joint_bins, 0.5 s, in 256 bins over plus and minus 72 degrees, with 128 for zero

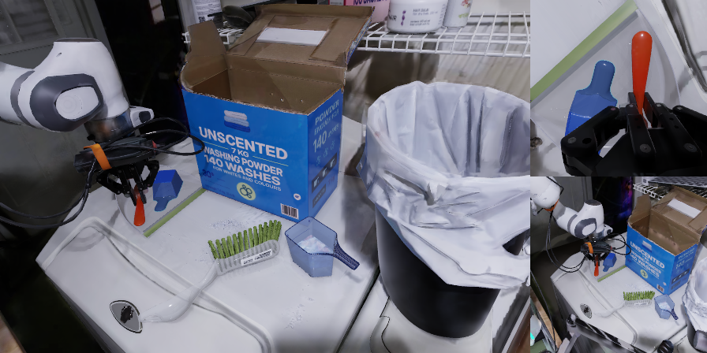R joints -5 -1 18 -147 0 147 -43, 434 97 20, -1 0 -100, -83 56 1, 17. Camera 195 -501 443, 62 54 -57, 61 -79 -8

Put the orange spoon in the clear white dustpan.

128 128 128 128 128 128 128 0
